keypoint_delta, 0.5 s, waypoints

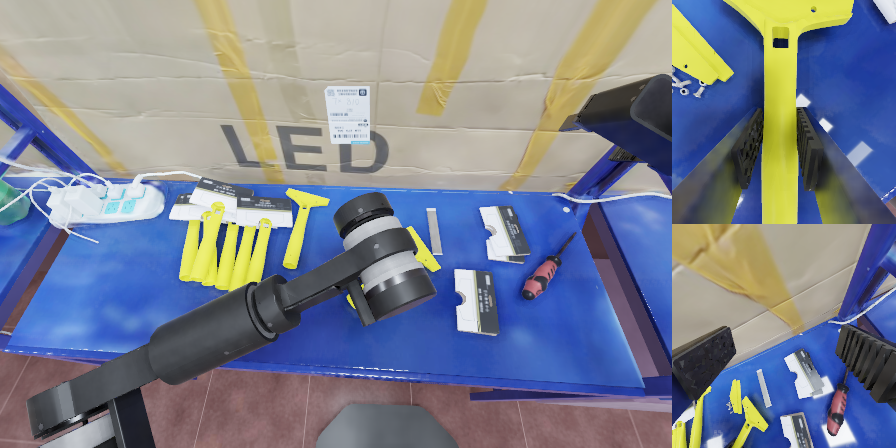R 358 319 323, 6 73 68, 87 31 -40, 79. L 76 518 203, 21 96 17, 62 1 -79, 24. Camera 559, -3 86 51, 100 3 0

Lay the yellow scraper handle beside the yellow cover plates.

R500500500496499502504501498 L503516497497500503504501493
